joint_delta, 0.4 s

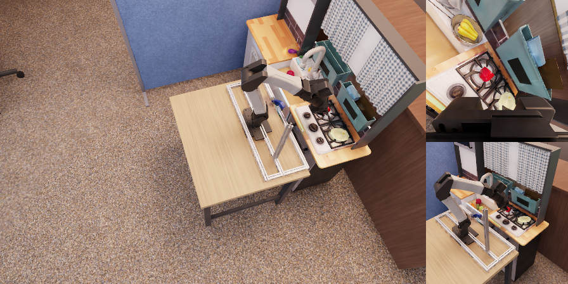R joints -19 69 43 -21 -12 -72, 312 -109 254, 70 -1 -72, 61 -53 60, 22. Camera -442 -696 1454, 13 44 -89, 96 -29 0

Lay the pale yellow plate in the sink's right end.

R379484478478442246499
